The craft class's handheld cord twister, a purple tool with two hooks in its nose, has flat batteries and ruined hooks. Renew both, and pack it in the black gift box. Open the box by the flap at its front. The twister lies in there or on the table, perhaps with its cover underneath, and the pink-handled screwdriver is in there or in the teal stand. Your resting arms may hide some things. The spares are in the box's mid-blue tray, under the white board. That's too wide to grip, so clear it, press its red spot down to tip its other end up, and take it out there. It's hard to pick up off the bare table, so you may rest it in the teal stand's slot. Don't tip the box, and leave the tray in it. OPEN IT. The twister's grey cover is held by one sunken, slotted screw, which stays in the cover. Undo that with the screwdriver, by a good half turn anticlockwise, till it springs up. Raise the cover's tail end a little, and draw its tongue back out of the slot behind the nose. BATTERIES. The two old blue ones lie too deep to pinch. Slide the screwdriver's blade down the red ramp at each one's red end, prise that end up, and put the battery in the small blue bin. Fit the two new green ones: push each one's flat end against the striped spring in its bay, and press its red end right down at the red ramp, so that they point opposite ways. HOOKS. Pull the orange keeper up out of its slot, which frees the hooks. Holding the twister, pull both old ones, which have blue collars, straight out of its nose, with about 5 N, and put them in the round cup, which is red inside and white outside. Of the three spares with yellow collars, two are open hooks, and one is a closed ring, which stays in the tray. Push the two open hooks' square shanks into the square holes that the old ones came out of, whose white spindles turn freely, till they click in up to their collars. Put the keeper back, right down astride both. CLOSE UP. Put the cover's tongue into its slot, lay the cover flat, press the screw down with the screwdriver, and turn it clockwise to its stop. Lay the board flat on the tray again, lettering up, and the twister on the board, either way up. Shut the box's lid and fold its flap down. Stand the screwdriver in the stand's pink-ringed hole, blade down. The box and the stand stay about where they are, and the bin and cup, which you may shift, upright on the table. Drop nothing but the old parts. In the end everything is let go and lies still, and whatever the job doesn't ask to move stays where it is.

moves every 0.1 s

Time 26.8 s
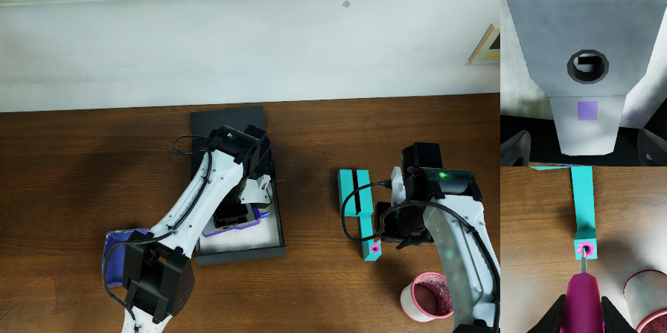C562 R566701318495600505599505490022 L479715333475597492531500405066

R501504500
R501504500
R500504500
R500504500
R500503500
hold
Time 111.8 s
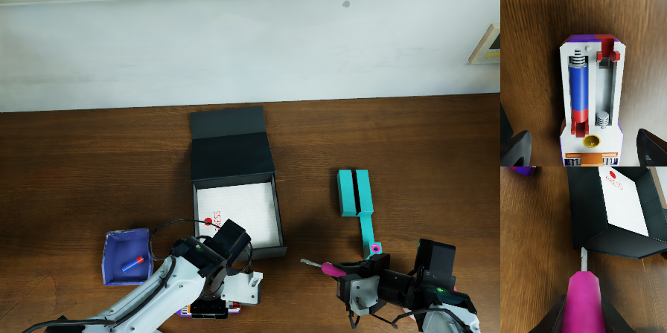C562 R539710302426554540500441581021 L478724293498600501500501400065

L504507495
L504504495
L504503495
L505503495
L505503495
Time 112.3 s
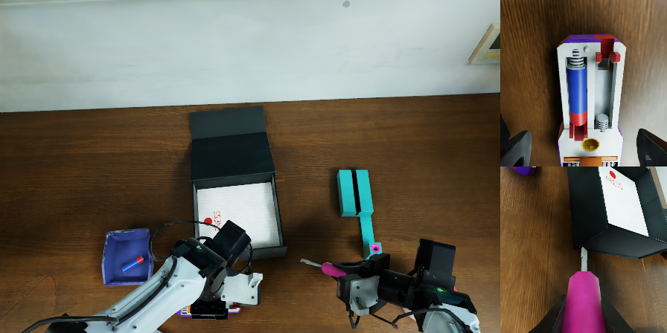C562 R539710302426554540500441581021 L478725292498600501500501400065

L505502496
L503502496
L503501497
L502501498
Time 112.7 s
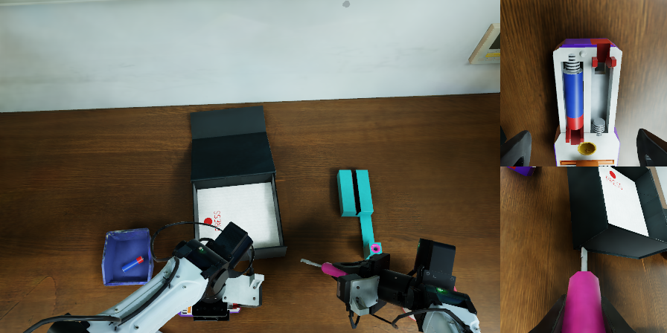C562 R539710302426554540500441581021 L479725292498600500500500400065

L502500498
hold
hold
hold
